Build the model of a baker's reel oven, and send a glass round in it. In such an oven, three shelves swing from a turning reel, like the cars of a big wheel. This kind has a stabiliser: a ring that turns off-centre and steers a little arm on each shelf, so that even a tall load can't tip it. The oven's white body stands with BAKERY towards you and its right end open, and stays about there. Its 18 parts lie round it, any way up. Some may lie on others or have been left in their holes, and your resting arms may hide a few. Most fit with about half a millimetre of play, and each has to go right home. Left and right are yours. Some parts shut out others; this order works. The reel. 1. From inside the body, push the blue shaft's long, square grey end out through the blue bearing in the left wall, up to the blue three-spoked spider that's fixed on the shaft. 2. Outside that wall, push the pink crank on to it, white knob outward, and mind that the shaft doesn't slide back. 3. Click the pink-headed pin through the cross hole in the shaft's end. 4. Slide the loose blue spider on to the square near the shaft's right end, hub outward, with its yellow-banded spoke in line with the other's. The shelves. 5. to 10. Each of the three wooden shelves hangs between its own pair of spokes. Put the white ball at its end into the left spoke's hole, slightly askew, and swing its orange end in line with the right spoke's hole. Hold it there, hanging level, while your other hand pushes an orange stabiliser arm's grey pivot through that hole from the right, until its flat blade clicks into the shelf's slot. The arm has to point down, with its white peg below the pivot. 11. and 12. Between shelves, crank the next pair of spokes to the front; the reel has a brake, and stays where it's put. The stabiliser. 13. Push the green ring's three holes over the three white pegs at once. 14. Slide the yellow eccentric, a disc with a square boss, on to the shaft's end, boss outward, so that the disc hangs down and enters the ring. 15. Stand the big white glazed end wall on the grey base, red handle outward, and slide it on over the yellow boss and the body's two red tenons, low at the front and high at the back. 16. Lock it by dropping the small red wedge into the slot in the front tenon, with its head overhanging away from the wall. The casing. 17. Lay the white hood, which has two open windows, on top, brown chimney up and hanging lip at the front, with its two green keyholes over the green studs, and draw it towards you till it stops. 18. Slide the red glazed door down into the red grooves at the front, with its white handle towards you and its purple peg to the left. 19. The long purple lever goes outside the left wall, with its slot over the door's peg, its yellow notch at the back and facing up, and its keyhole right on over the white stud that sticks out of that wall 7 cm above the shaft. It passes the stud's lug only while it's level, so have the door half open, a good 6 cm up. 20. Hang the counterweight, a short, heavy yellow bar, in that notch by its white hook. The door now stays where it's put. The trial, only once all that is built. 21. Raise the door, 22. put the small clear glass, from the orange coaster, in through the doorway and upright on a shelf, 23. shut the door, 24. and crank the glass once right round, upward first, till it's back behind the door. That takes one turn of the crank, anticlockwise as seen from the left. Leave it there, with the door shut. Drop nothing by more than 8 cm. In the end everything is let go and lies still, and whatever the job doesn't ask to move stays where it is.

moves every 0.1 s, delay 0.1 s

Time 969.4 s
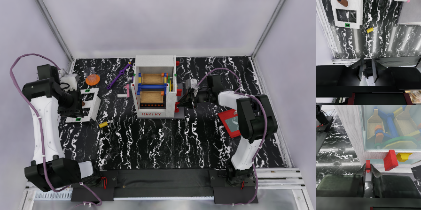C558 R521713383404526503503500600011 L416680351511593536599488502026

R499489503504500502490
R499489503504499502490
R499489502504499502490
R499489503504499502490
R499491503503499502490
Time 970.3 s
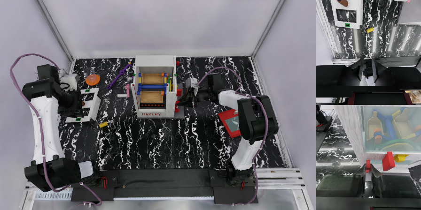C558 R521711384404526503503498600011 L416680351511593536599488502026

hold
hold
hold
hold
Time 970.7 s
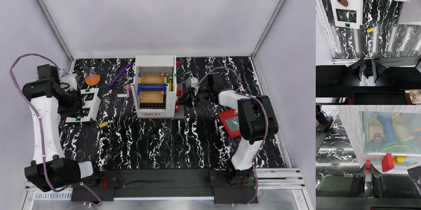C558 R520711384403525503502496600011 L416680351511593536599488502026

R501502499
R501502499
R501502497497501499490
R501501496496501498490
R501501496496501498490
R502501497497501498490
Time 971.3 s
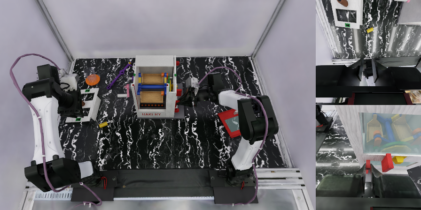C558 R520710384403525503502497600011 L416680351511593536599488502026

R502502498497501498490
R502502498497501498490
R502502499
R501502499
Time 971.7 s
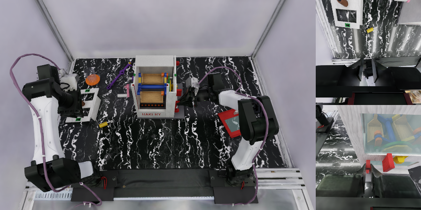C558 R520710383403525503502498600011 L416680351511593536599488502026

hold
hold
R501500502
R501500503
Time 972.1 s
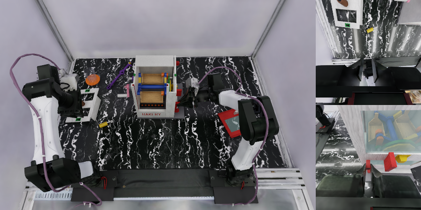C558 R521711382403526502502501600011 L416680351511593536599488502026

R501500503
R501500503
R500500502
hold
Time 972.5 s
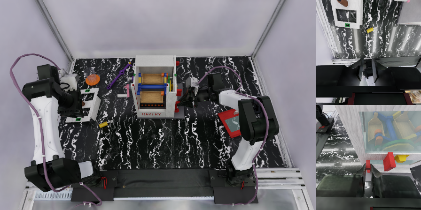C558 R521711383404526503503501600011 L416680351511593536599488502026

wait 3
R500502500
R500505500
R500505500
R500505500
R500505500
R500505500
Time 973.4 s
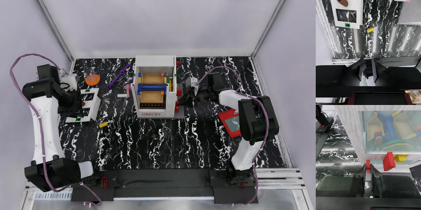C558 R521711383404527503503500600011 L416680351511593536599488502026

R500505500
R500505499
R500506498
R500506498
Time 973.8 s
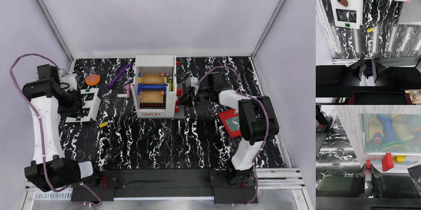C558 R521710384404526504503498600011 L416680351511593536599488502026

R500506497
R501507497
R500506497
R500505498
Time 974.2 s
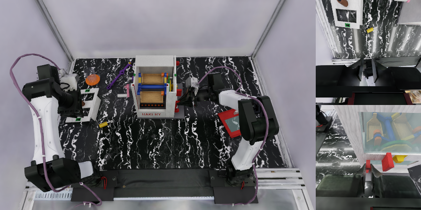C558 R521711384404526503503498600011 L416680351511593536599488502026

R500502498
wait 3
R499501500501499500490
R499502501502499500490
R499504500
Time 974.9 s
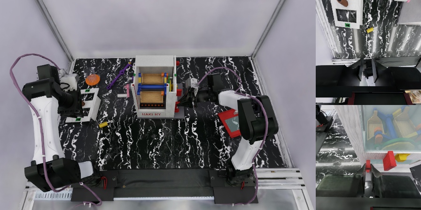C558 R521712383404527503503499600011 L416680351511593536599488502026

R499506500
R499508499500500500490
R499508499
R499506499
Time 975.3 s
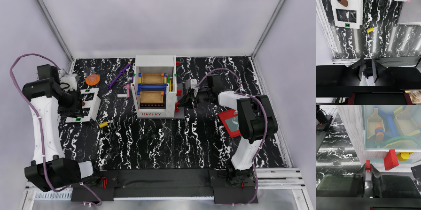C558 R521714383404527503503499600011 L416680351511593536599488502026

R499503500
hold
hold
hold
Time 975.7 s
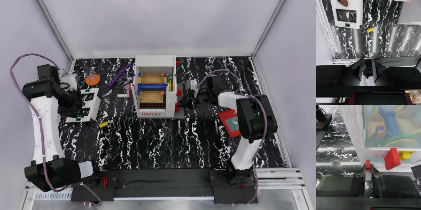C558 R521715383404527503503498600011 L416680351511593536599488502026

R500506501498501499490
R501511502498502497490
R502514502497502497490
R502514502498502496490
R502515502498502497490
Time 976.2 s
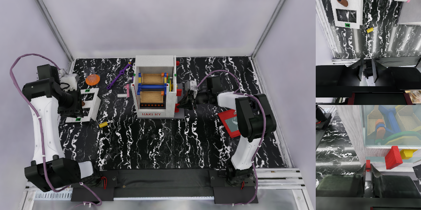C558 R521716383404527503503499600011 L416680351511593536599488502026

R502516502498502497490
R503518501498502497490
R503518501498502497490
R503519500498503497490
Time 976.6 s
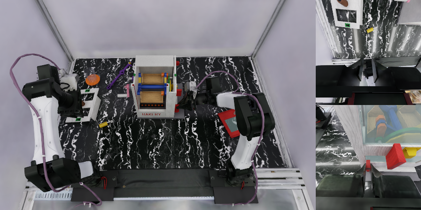C558 R520718383404527502502500600011 L416680351511593536599488502026

R503520500498503497490
R504521499497503496490
R504520499496503496490
R505516499495503496490
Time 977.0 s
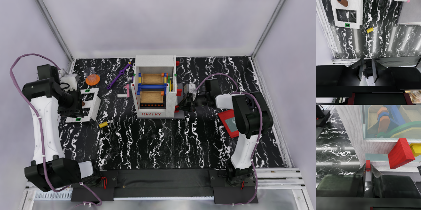C558 R520721383404527502502499600011 L416680351511593536599488502026

R505516499495503496490
R505516499495503496490
R504516499495503496490
R504516499495503496490
R505516499495503496490
R505515499495503496490
R504515498495503496490
R504515498496503496490
R504515498495503496490
R504515498495503496490
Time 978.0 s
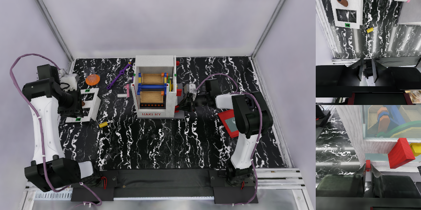C558 R520721383404526502502499600011 L416680351511593536599488502026

R504515498496503496490
R504515498496503496490
R505515498496503496490
R503507500498501498490
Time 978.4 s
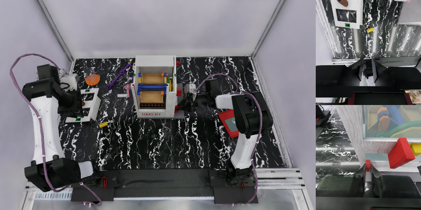C558 R520721383403526502502499600011 L416680351511593536599488502026

R501500501500500500490
R500500501500500500524
R500501501500500499524
R501501501500501499522
R501498502
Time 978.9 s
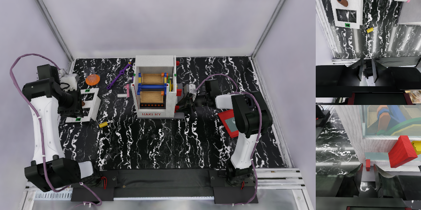C558 R520723383404527503503500600033 L416680351511593536599488502026

R500496501
R500495501
R500495501
R500495501
R500495501
R500495501
R500495501
R500495501
R499495500
R499495500
R500496500
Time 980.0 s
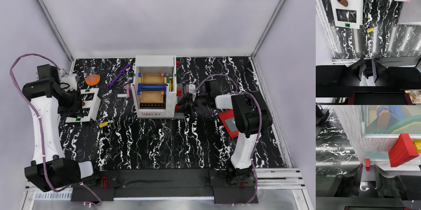C558 R520723383404527503503500600034 L416680351511593536599488502026

R500498500
hold
hold
hold
R500500500500500500486
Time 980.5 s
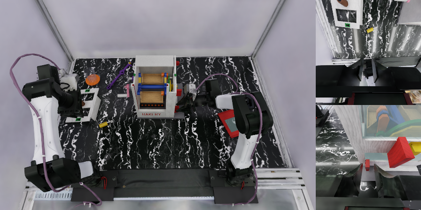C558 R520722384404527503503499600034 L416680351511593536599488502026

R501500499500500500486
R500500499500500500489
hold
hold
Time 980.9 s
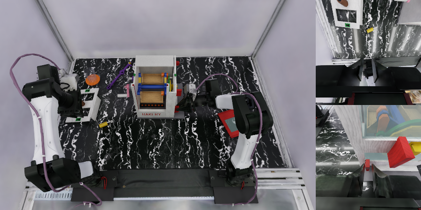C558 R520722383404527503503499600021 L416680351511593536599488502026

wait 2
R500499500501500500480
R501499500501500500480
R500500501501500500488
R500500501501500500489
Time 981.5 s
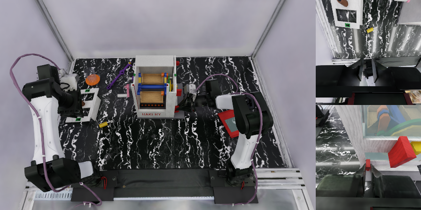C558 R520722383404527503503499600011 L416680351511593536599488502026

R500500500500500500489
R500500501501500500489
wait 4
R502507500498502497490
R504514500497503495490
R506519499495504494490
R505518499495504495490
R505517499496503495490
R504516497495503496490
R504515496495503496490
R504516497495503496490
R504516498495503495490
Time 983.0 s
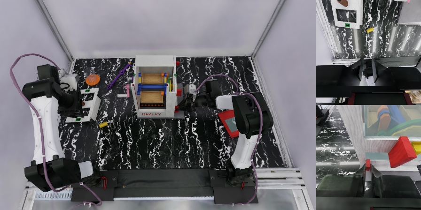C558 R520722383404527504503498600011 L416680351511593536599488502026

R503513498495502496490
R502511498496501498490
R501506499497501499490
R500501501499500500490
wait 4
R500501500499500500524
R500501501499500500524
R500501501499500500522
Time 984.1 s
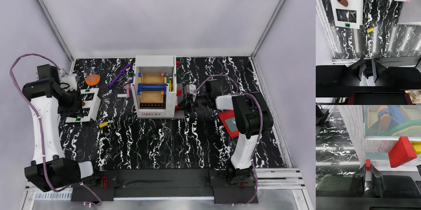C558 R520722383404527504503497600022 L416680351511593536599488502026

hold
hold
hold
hold
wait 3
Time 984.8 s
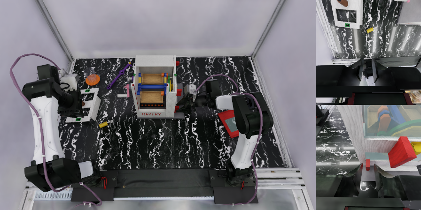C558 R520722383404527504503497600034 L416680351511593536599488502026

hold
R500502499
R500502499
hold
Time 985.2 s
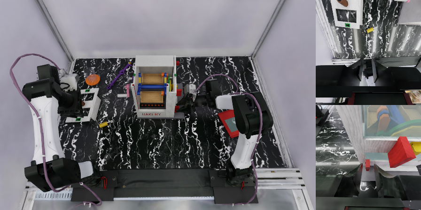C558 R520722383404527504503498600034 L416680351511593536599488502026

hold
hold
R502500497 L493502514505495502526
R505501494499499500500 L486503527509490504526
R505501494 L485504530510490504519
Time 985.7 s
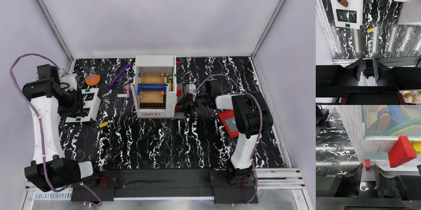C558 R520722383404527503503498600034 L416680352510592537599488503042

R507501492499498500500 L481505537512487506500
R509499492500497500500 L478506542514485506500
R508498493 L480505538512486506500
R512493494501497502500 L480513537510485505500
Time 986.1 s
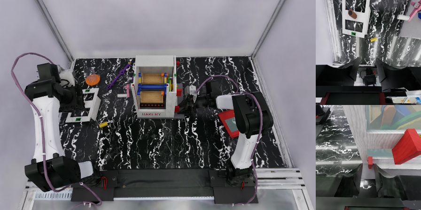C558 R522724381404529502502501600034 L412682360502589546599492512052

R517489494501498502500 L481520535508485504500
R526484497502499503500 L480527538509483503500
R532481499503500503500 L479528541511481503500
R529479500504500503500 L477522546515479504500
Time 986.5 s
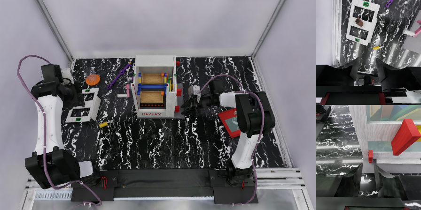C558 R528724382405530502502501600034 L408689368493586550597493524052

R523479499504499503500 L476516549519478505500
R511483496503498504500 L476512549521478505500
R503486496502498504500 L477511547521478504500
R500490495501498504500 L479513540519479503500
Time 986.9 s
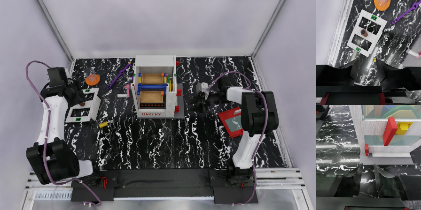C558 R535721384405530504504498600034 L403697378481580557591493540052

R499491496501499504500 L482516534517481502500
R499490497501499504500 L487510524514486502500
R499491498501500504500 L488509520513487502500
R499491498501500503500 L489506519512488502500
